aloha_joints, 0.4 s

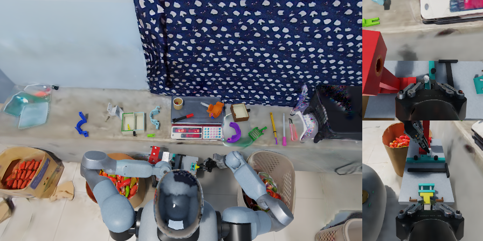R joints -41 45 -8 91 4 -16 -57, 404 -107 -69, 8 65 -76, 99 -12 0, 15. L joints -8 -51 79 -111 -113 -1 -64, 436 87 -49, 50 -5 -86, -12 -99 -1, 13. Camera -88 -12 1334, 52 2 -85, 4 -100 0
[-0.144, -0.896, 1.378, -1.939, -1.977, -0.010, -1.123, 0.13, -0.723, 0.793, -0.138, 1.584, 0.074, -0.279, -0.999, 0.15]

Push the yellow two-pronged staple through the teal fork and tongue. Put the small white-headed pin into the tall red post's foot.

[-0.159, -0.889, 1.371, -1.959, -1.991, -0.003, -1.136, 0.00, -0.728, 0.777, -0.133, 1.586, 0.084, -0.269, -1.001, 0.00]
